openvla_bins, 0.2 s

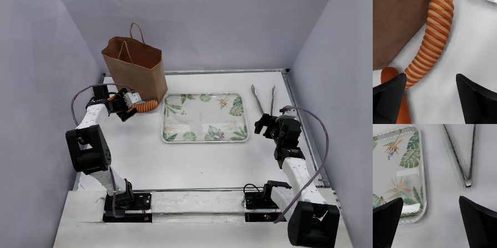R 362 2 944, -1 -59 81, 98 16 14, 83. L -283 -84 1038, 50 -18 85, 46 88 -8, 75. Camera 969, -2 -50 -87

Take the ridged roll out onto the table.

128 128 128 128 128 128 255 129 123 132 127 132 145 227
